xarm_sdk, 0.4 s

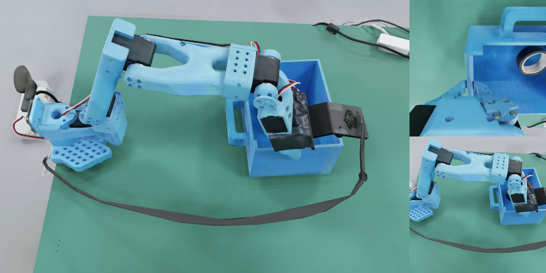R 285 -40 86, 34 -5 -94, -7 99 -8, 6. Camera 167 -305 583, 0 48 -88, 100 1 0
arm.set_servo_cartesian([284.6, -39.8, 85.9, -175.2, 19.6, -174.6])
arm.set_gripper_position(42)

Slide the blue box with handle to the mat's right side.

arm.set_servo_cartesian([280.5, -86.4, 91.3, -175.0, 19.9, -183.8])
arm.set_gripper_position(0)
